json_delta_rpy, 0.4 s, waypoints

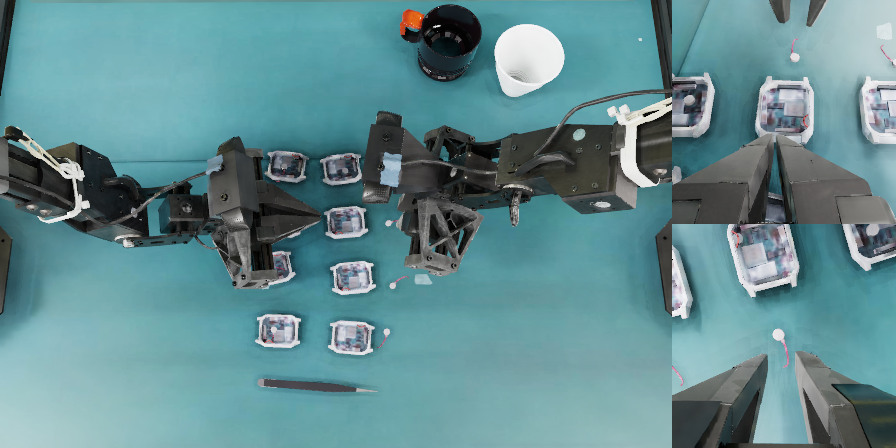R 69 -83 36, 8 42 -91, 98 -18 0, 11. L 70 25 29, 13 -88 -46, -99 -14 -1, 0. Camera -161 -9 783, 28 1 -96, 0 -100 -1

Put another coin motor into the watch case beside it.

{"right": {"position": {"x": -1.3, "y": 2.6, "z": 1.6}, "rotation": {"roll": 0.7, "pitch": 0.1, "yaw": -0.3}, "grip": 0.16}, "left": {"position": {"x": -3.3, "y": -7.9, "z": 8.3}, "rotation": {"roll": -1.6, "pitch": -0.6, "yaw": -0.6}}}
